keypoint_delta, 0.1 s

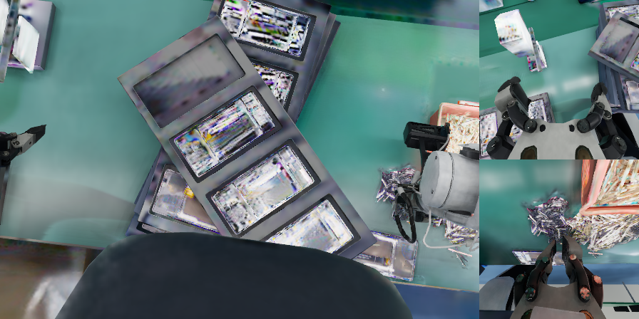R 304 1024 99, 0 100 0, 99 0 -15, 10. L -344 821 216, 28 60 75, 93 2 -36, 120. Camera 1056, 0 99 17, 100 0 0

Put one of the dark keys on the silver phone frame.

R501503503504500499496500502
